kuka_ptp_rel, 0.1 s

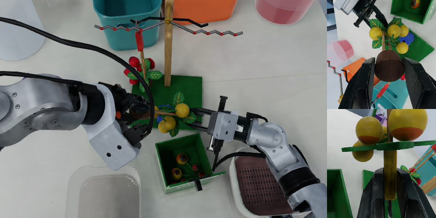R joints -40 -61 39 19 42 -32 46, 336 -97 143, 40 91 -12, 82 -29 49, 12. L joints -142 60 -113 3 -34 -29 -44, 289 -11 265, 25 -57 -78, -21 76 -62, 32. Camera 80 -32 682, 45 -4 -89, -9 -100 0

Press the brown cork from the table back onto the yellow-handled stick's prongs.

R: PTP_REL {A1 -0.03, A2 0.07, A3 -0.03, A4 0.09, A5 -0.06, A6 -0.04, A7 0.06}
R: GRIP(0.0)
L: PTP_REL {A1 0.23, A2 -0.07, A3 0.07, A4 -0.04, A5 0.12, A6 -0.11, A7 0.40}
L: GRIP(12.4)
